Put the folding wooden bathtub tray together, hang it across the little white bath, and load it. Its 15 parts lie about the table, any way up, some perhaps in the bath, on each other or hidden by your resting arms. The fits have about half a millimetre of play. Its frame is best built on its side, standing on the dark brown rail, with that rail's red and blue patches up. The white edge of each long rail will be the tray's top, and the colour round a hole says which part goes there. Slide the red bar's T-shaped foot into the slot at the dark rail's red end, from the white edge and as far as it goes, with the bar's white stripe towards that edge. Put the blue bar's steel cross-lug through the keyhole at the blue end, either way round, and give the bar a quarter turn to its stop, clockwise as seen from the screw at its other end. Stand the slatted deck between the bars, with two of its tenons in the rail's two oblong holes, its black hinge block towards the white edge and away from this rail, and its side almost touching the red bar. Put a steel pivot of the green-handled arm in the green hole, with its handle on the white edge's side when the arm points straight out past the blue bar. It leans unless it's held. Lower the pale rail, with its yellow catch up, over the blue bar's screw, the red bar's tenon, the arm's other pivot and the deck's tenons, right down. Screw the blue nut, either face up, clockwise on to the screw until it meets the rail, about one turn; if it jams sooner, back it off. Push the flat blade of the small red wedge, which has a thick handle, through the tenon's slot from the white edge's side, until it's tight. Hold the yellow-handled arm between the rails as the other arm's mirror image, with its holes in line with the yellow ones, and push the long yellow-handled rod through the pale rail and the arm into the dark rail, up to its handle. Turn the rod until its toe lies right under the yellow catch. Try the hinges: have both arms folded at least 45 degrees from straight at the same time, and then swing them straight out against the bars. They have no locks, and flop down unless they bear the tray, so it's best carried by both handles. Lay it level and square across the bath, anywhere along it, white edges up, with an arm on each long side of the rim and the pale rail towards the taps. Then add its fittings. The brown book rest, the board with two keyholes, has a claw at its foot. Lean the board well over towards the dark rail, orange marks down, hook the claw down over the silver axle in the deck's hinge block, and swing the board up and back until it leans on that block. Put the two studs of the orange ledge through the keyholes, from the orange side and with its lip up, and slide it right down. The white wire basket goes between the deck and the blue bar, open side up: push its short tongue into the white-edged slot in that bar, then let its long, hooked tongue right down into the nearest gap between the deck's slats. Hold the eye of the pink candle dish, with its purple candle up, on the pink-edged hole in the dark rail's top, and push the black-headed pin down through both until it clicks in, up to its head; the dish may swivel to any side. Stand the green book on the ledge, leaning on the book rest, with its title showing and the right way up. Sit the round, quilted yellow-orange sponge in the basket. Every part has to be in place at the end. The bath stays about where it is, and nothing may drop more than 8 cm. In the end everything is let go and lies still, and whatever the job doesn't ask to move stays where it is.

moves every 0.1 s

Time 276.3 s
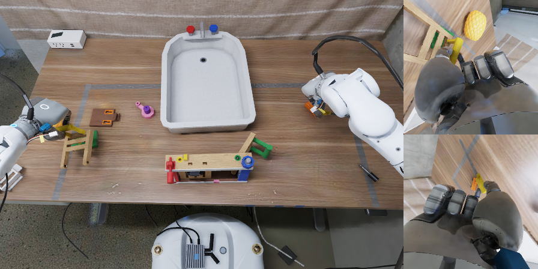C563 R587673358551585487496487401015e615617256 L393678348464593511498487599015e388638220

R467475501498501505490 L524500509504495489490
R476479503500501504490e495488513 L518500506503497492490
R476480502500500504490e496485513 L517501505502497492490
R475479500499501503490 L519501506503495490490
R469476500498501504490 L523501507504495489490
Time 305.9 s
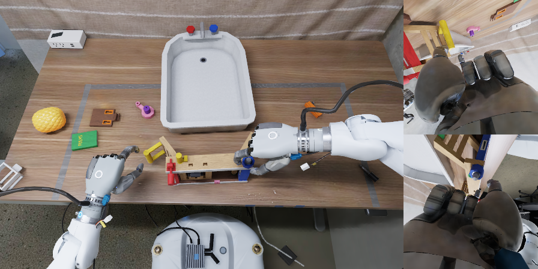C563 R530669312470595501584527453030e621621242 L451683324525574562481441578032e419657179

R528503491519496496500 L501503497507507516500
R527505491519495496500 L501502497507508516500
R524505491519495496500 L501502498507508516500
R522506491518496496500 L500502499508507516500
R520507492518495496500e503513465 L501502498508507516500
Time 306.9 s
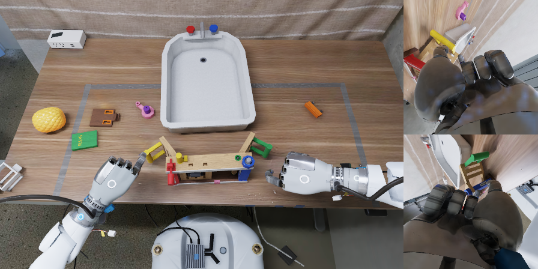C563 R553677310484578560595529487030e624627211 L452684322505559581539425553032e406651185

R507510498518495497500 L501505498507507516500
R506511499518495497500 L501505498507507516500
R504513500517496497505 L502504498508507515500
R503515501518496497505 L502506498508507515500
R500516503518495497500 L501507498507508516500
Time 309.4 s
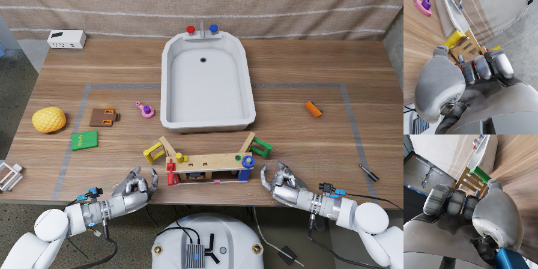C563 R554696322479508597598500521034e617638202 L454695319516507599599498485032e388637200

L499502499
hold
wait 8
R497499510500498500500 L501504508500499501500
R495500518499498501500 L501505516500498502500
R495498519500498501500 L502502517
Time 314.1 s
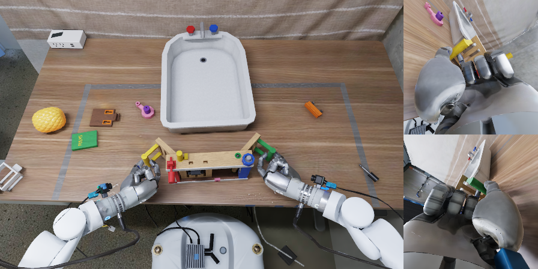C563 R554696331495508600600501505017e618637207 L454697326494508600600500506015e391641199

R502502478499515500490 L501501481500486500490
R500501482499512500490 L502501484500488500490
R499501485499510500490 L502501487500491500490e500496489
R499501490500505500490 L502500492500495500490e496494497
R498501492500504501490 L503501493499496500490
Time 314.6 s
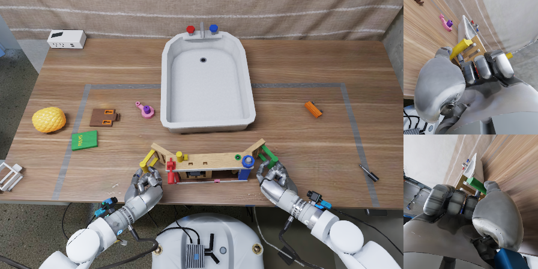C563 R554696324512508599599500487017e619635198 L453697321478508597598501522015e391640192

R499501492500506500490 L503500493499495500490
R499500491500507500490e499499493 L503500492500494499490
R498500490500507501490e499500493 L503501491500494500490
R498501491500506500490 L503501491500494500490e499498498
R498501494499504500490 L503501495500497500490e497497502
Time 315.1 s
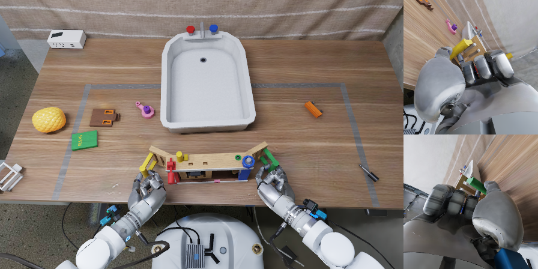C563 R554696321524508597597500476017e618636195 L454697317467508594594501533015e393641189

R498501497 L503501498
R498500498 L502500499
R498500499 L502500499
L502500499
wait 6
R499500500500500500514 L501500500500500500514
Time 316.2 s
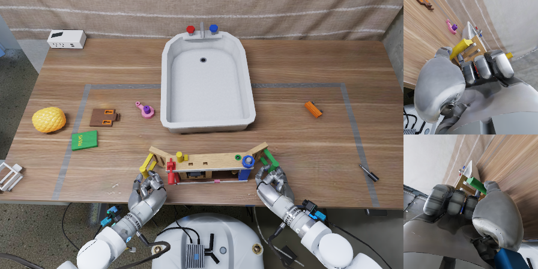C563 R554696320525508596597500474017e617636194 L454697317467508594594501533016e392640189

R500500500 L500500500500500500505
R500500500500500500520 L500500500500500500521
R502501501500500500511 L498500501500500500517
R502501501500500500505 L497501501500499500509
R503501501 L496501501
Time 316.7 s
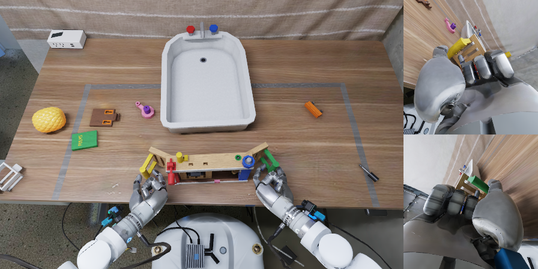C563 R553696320524509597597501475034e617636194 L455697317468508594595500532034e392640189

R503501501 L495501501e497498503
R503501501 L496502501e497497503
R503501501 L496502501
R503501501500494500500 L497501502500507500500
R502501500501486500500 L497501502500514500500
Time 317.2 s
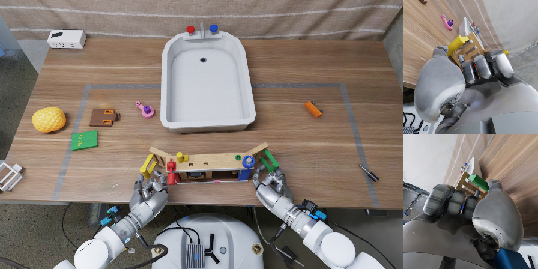C563 R552696320518509598598502482034e618635195 L456697316475508597597499525034e390638191

R505500501501483498500 L492503503500516501500
R505501501500483498500 L492503502500516501500
R505499503501483499500 L492503503500517501500
R504499504501483499500 L492502503500517501500
R504499504501483499500 L492502504500516500500
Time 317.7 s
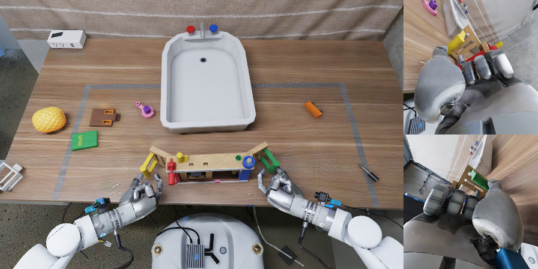C563 R553696319486509599599502514034e622631203 L456697315508508599600499493034e385632199

R503499504501483499500 L492502505501516500500
R503500504501483499500 L493501505501516501500
R502499504501482499500 L494501505500516501500
R501499505501483499500 L495501505500516500500
R500498505501483500500 L496501506501516500500e499503535
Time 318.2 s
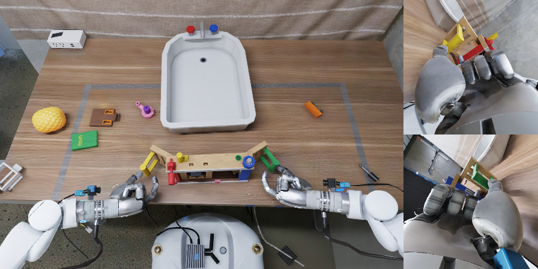C563 R553696319459509591591500541034e620634213 L455697315535508593594499465034e385634208

R499498505501490500500e497501525 L496501506501509500500e498499525
R499499505501497500500e501495515 L497502504500503500500
L498501503
L498501502
L498501502
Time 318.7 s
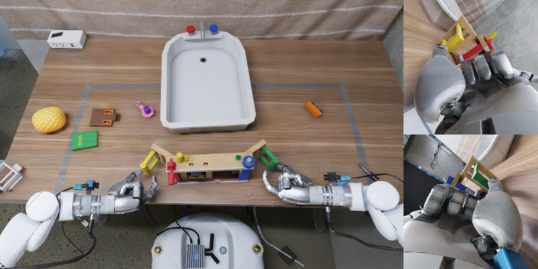C563 R554696320451508587587500549034e620634219 L455697316543507590590498457034e385633214

L498501502
L498501502
L498501502
L499501502
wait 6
R502500502 L496500502
R504500505 L492500503
R503499508 L493499506
R500498509e503491512 L497499508e496492514
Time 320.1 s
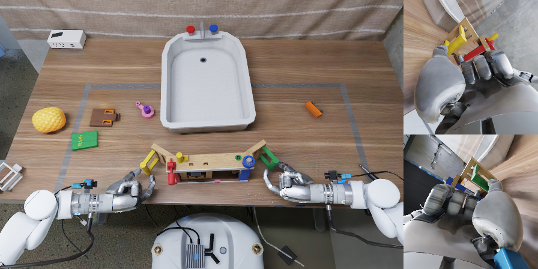C563 R554696321450508586587500550034e620635220 L453698317543508590590498457034e385634215

R498499508e504489513 L499498508e495490515
R501501504 L499500507
R502500503 L501500508
R502500503 L501499507
R502500502 L500499504e498496508
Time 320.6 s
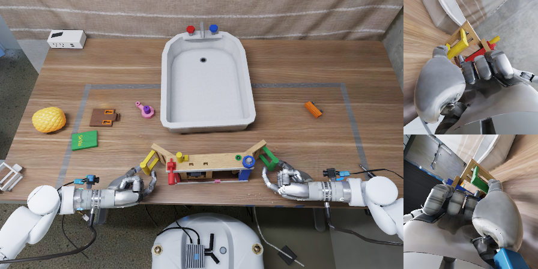C563 R553696322450508586587501550034e621632223 L454698320543507590590498457034e384632219

R502500502e503494503 L499499502e498495507
R502500502e503494503 L498499501
R502501501 L498499501
R502500502 L498498502
R502500502 L498498502
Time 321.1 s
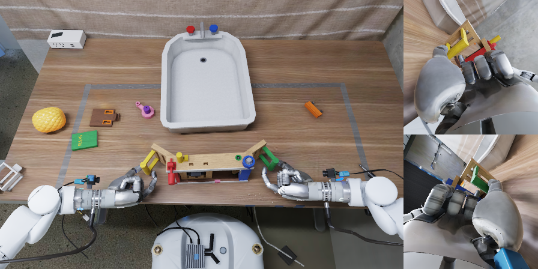C563 R553696322450508586587501550035e621631224 L454698320543508590590498457034e384631221

R503500502 L498498502
R503500502 L498498502
R502500502 L498498502
R502500502 L499498501
R502500502
R502500501
R502500501
R502500501
R502500501
R502500501
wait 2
R500500501500501500464 L500500500500501500465
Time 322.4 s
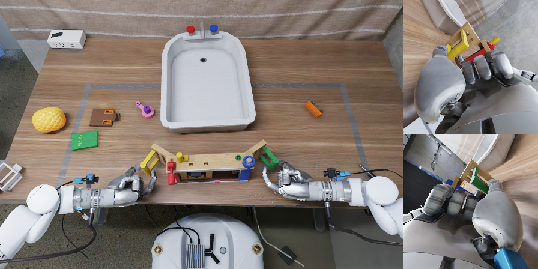C563 R554696323451508587587500549026e621631224 L454698321543507590590498457025e384631221

R500500501500501500464 L500500500500501500465
R499500499500500500486 L501500500500500500487
R499500499500499500486 L501500501500500500487
R499499499500499500486 L500500500500500500487
hold
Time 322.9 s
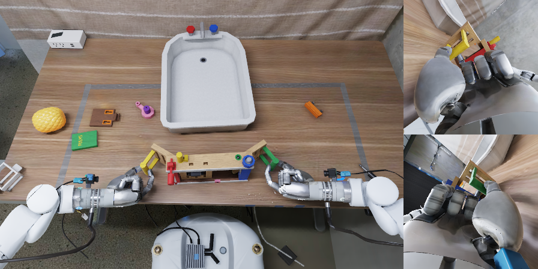C563 R554696323452508587587500548017e621631224 L454698321543507590590498457016e384631221

hold
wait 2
R499500492500507500490 L502500492500492500490
R499500484500515500490 L503500483500484500490
R498502474499518500490 L507502474499481500490
R497504472498518500490 L509503472499481500490
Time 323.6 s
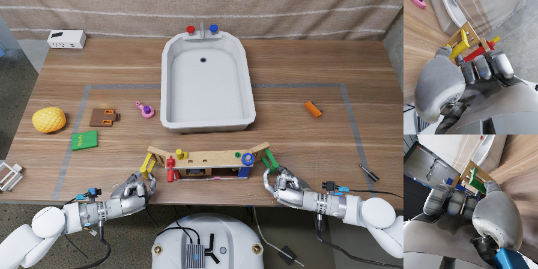C563 R553695319471507595596500529017e626622217 L454697316521506598598499479016e380623214

R497503481498510500490 L507502481499490500490e498492481
R497503483499509500490 L507502483499492499490e501499480
R496500487500511500490e502494485 L507500486500489499490
R495502484499511500490e502497482 L508501484499488499490
R497501489499507500490 L507500490499494500490
